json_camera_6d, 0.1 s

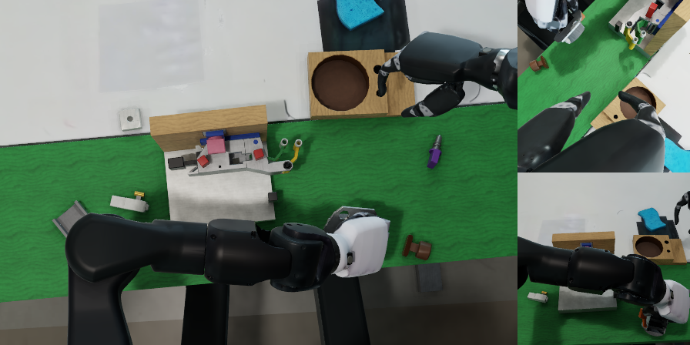R 191 -98 1031, -35 47 81, -73 -68 8, 33, tips 6 93 173, 8 145 187, -6 94 121, -25 98 124, -43 98 120. L 129 116 1130, -28 -3 96, 95 13 28, 53, tips 4 106 165, 5 180 167, 14 113 108, 34 116 106, 51 119 104. Camera 1218, 0 -13 -99
{"right": {"position": [0.191, -0.098, 1.031], "rotation": [-0.592, 0.564, -0.576, -0.728, -0.680, 0.083], "gripper": 0.033, "thumb": [0.006, 0.093, 0.173], "index": [0.008, 0.145, 0.187], "middle": [-0.006, 0.094, 0.121], "ring": [-0.025, 0.098, 0.124], "little": [-0.043, 0.098, 0.120]}, "left": {"position": [0.129, 0.116, 1.130], "rotation": [0.135, -0.991, 0.009, 0.950, 0.132, 0.285], "gripper": 0.053, "thumb": [0.004, 0.106, 0.165], "index": [0.005, 0.180, 0.167], "middle": [0.014, 0.113, 0.108], "ring": [0.034, 0.116, 0.106], "little": [0.051, 0.119, 0.104]}}

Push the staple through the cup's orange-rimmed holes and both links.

{"right": {"position": [0.191, -0.098, 1.031], "rotation": [-0.592, 0.564, -0.576, -0.728, -0.681, 0.082], "gripper": 0.033, "thumb": [0.006, 0.092, 0.173], "index": [0.008, 0.145, 0.187], "middle": [-0.006, 0.094, 0.121], "ring": [-0.025, 0.098, 0.124], "little": [-0.043, 0.098, 0.120]}, "left": {"position": [0.131, 0.116, 1.123], "rotation": [0.253, -0.960, -0.120, 0.918, 0.199, 0.342], "gripper": 0.006, "thumb": [0.004, 0.106, 0.165], "index": [0.005, 0.180, 0.167], "middle": [0.014, 0.113, 0.108], "ring": [0.034, 0.116, 0.106], "little": [0.051, 0.119, 0.104]}}
